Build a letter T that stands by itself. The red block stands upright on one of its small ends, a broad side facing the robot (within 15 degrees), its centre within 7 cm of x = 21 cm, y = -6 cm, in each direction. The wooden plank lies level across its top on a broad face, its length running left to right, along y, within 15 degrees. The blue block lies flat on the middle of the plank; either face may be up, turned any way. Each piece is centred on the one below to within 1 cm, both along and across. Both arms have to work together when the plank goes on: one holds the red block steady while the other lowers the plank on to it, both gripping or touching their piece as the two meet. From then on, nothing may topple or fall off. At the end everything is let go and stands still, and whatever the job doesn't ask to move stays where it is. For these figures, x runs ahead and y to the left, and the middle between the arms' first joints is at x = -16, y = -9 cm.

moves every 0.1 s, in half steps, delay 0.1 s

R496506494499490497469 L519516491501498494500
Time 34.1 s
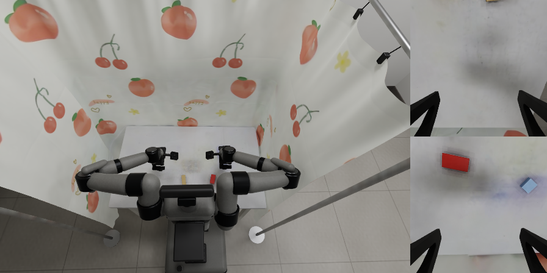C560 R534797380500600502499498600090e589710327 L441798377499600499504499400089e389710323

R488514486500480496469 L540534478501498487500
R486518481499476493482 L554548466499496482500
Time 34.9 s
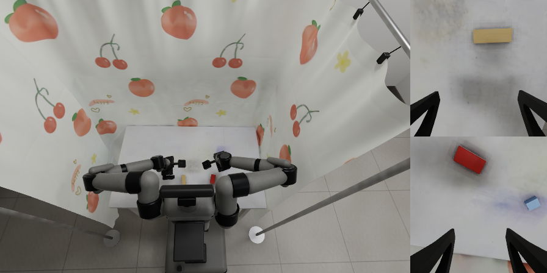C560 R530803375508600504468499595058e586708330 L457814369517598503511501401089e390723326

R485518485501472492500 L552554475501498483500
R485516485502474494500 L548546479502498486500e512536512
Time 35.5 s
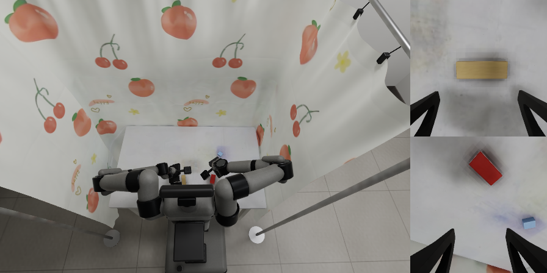C560 R527809370514599509443501582058e582707334 L467831365528596504514500401089e393737328

R484520487508464492500 L514500502
R480526476508460492500 L510494507
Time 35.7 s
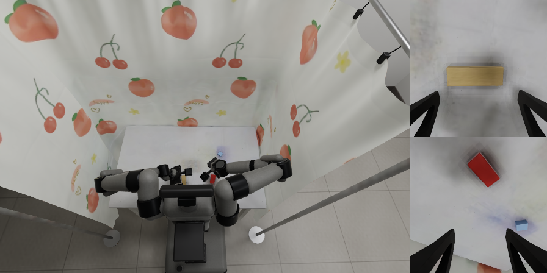C560 R525810369515598512435500576058e581707335 L468833363529596503515499401089e393739328

R477524483509460495500 L509496504
R478524484509462495500 L509496504
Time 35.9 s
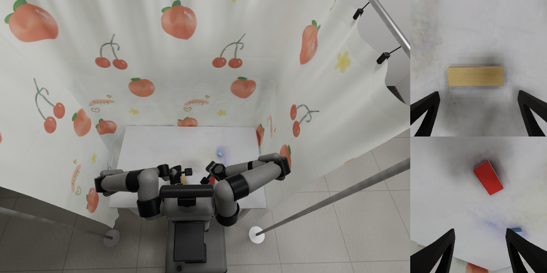C560 R524813367516597517426500567058e580707337 L468833363529596503515499401089e393739328

R480524485509462495500 L509496504
R478526486509462495500 L507496503
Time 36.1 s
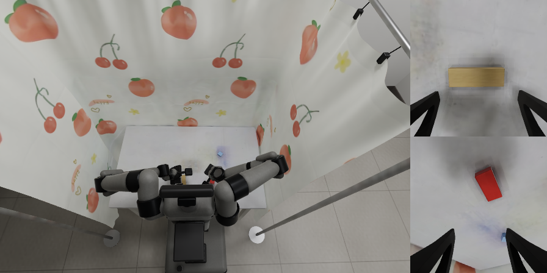C560 R522816365516596522418500557058e578708340 L469833364529596504514499401089e393739328

R480528487509462495500 L506498502
R481532489508462497500
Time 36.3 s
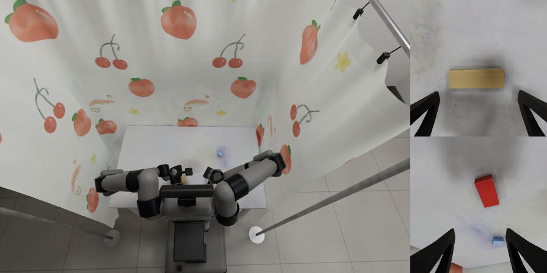C560 R520818364514595527411501546058e576709342 L469832364529596504514500401089e393739328

R483536493509464499500e495530511 Le503490508
R491522496506480501500e508528497 Le503490508
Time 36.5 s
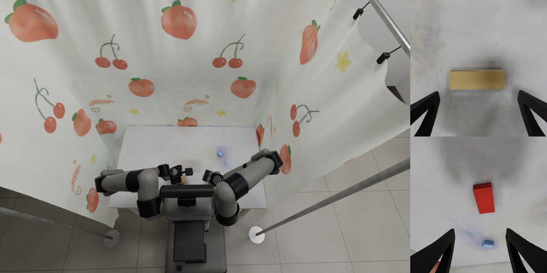C560 R518821364512594532406500533058e574711344 L470832365530595505514500401089e394739329

R499526491498490499500 L498500495
R503524503501492498500 L499502493
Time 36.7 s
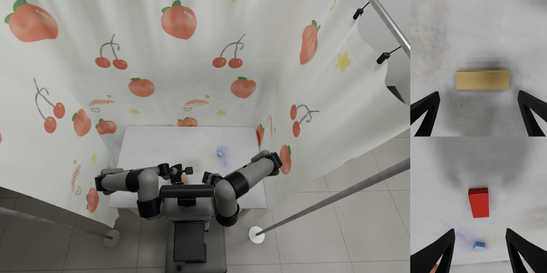C560 R518824363509594534404500527058e574713344 L470831366530595506514502401089e394738329

R501524509503492499500 L499502493
R491520501502490501500e512528492 L500502496
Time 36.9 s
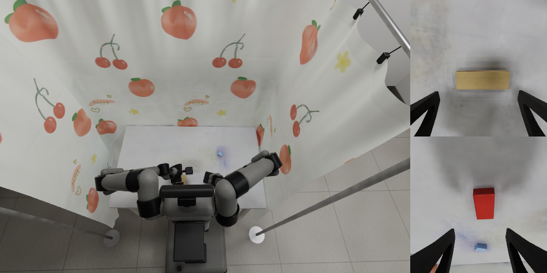C560 R519826364510593535403501526058e575715344 L470832366530595505514501401089e394738329

R494518499500492500500e516528487
R506518496498498499500
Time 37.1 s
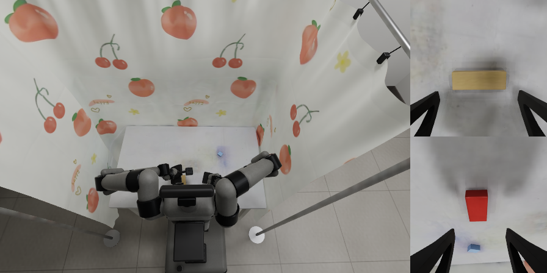C560 R517827365507593537402499522058e575717344 L470832365530595505514500401089e394738329

R509518495498496499500
R502512501
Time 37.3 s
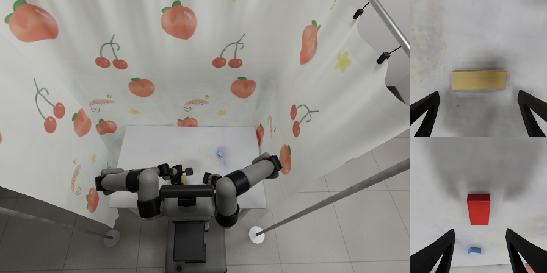C560 R518829365508593536402500521058e576719343 L470832365530595505514500401089e394738329

R497512501500494500500e510518491
R496512500e512520488
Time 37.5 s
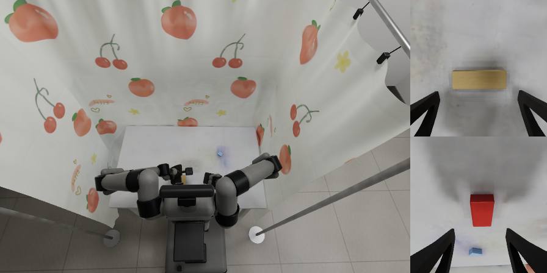C560 R518830365508593537402500520058e576720343 L469832365530595505514500401089e394738329

R504510495
R504506491
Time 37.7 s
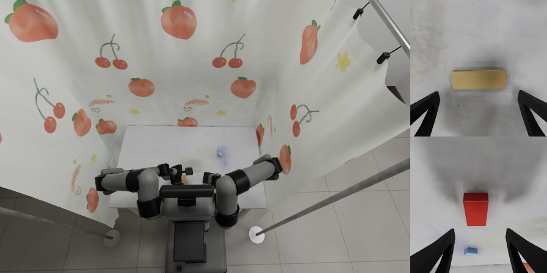C560 R517831366506593537402499519058e577721342 L470832365530595505514500401089e394738329

R504504495
R503502497
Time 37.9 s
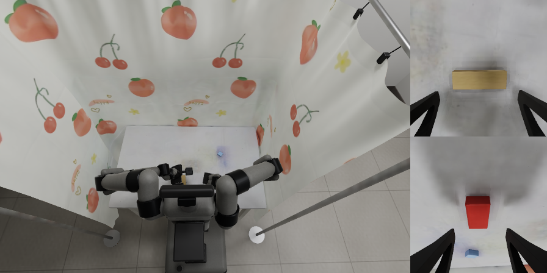C560 R518831366507593537402500519058e577722342 L470832365530595505514500401089e394738329

R501502498
hold
R504514506 L504512500
R505524513 L509522499
R502526516 L512524498
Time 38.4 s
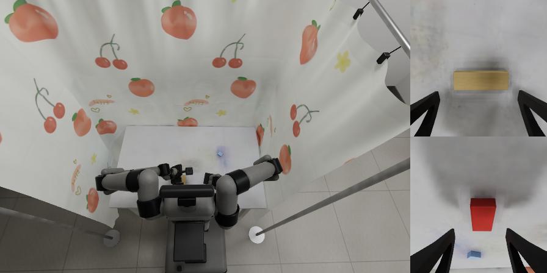C560 R520833366509593537402502519058e577723342 L470833365529595505514501401089e394739330

R490516513 L510520498
R491516505e503518497 L507516499
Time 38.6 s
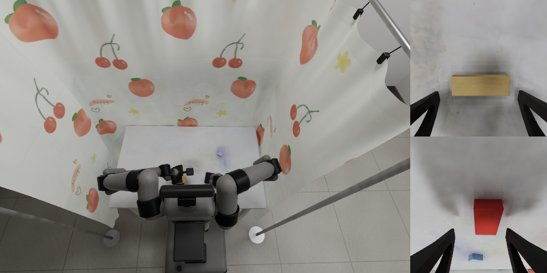C560 R520835368509592537402502519058e577724342 L471835365529595505514501401089e395741330

R494514504e505518493 L504514500
R497512503 L504512500
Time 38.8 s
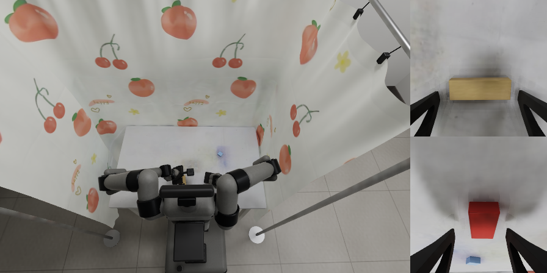C560 R519837369508593537402501518058e577726342 L471837365529595505514500401089e396742331

R503512503 L504510502
R497508507 L504510502
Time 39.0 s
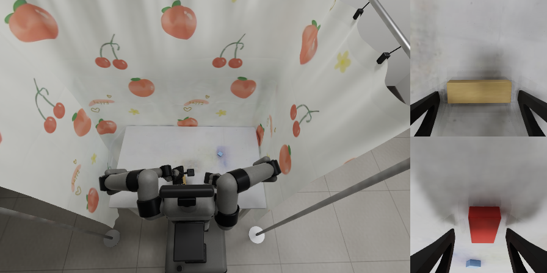C560 R520838369508593536402501519058e577727342 L472838365529595504514500401089e396743331

R495508507 L504508502
R491508505 L504508502
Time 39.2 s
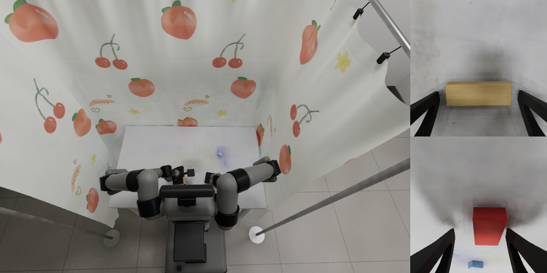C560 R521839369509593536402502519058e577728342 L472839365529595504514500401089e397743331

R489504504 L503506503
R490500502
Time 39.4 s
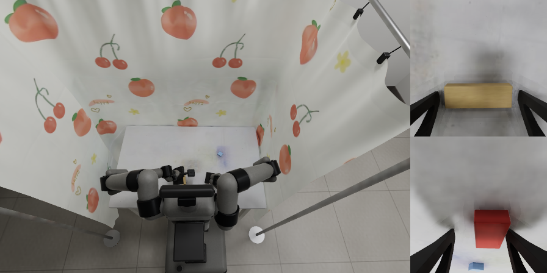C560 R521840369509593536402502519058e577728342 L472839365529595504514500401089e397744331

R490500502
R490500502
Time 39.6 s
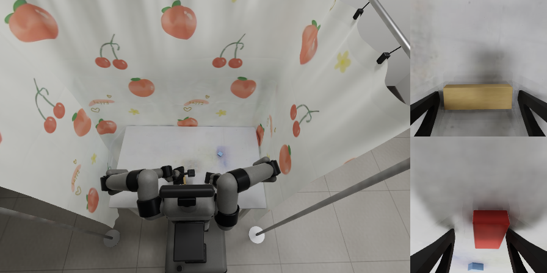C560 R521840369509593536402502519058e577728342 L472840365529595504514500401089e397744331

R490498502
R490498502
R490498502
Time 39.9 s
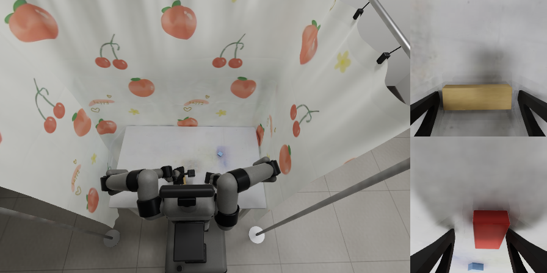C560 R521840369509593536402502519058e577728342 L472840365529595504514500401089e397744331

R490498502
R490498502
R490498502
R490498502
R490498502
R490498502
R490498502501500503463 L500500500500498500474
R490498502501498503463 L500500500500498500474
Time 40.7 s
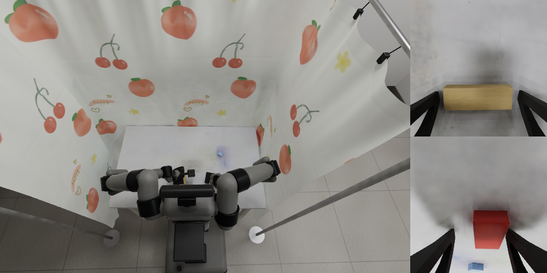C560 R521840369509593536402502519051e577728342 L472840365530595505514500401083e397744331

R490498502501498503477 L499498497500500500486
R493500501501500503492 L499498497500500500492
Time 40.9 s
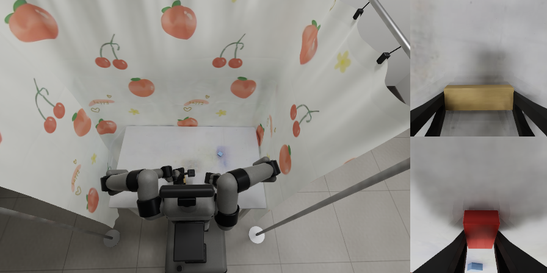C560 R521840369509593536402502519029e577728342 L472840365530595505514501401071e397744331

R495500502501500503492 L499500497500500500493
R497500501499500502492 L501500498500500500493
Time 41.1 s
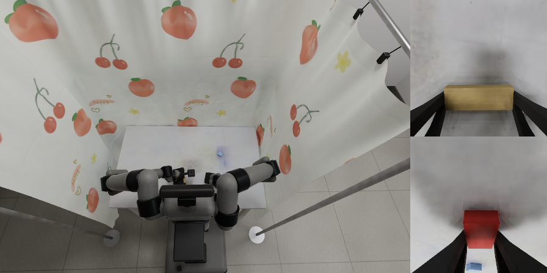C560 R520840369508593537402501519029e577728342 L472840365530595505514501401071e397744331

R499476502497508501490 L500474500500504500490
R502452501493514501490 L500450500500506500490
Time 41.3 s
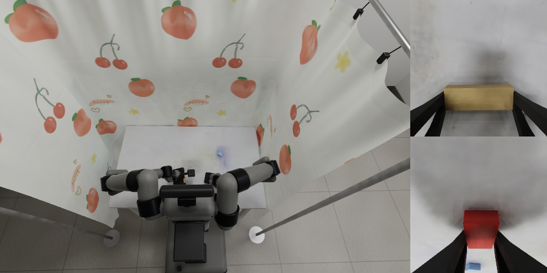C560 R519839370507593536402500519029e577728342 L473839365530595505514501401071e397744331

R501450507488520502490 L497432501499510502490
R507464518488524502490 L491430501498510504490
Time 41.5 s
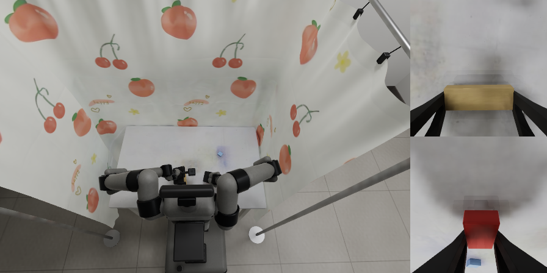C560 R518835369507594533403499524029e578726342 L474833365531595505511501401071e396740331

R507474514488522502490 L492436499497510501490
R503478512483524504490 L490438513499520502490
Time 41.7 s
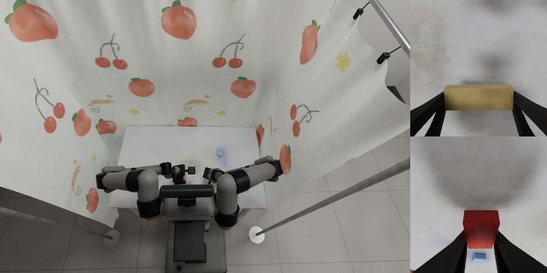C560 R518831372509595529405499532029e579724341 L474826365531595503508501400071e395735331

R501478518481530505490 L488440523499530502490
R500484515490520502490 L493456525502522501490
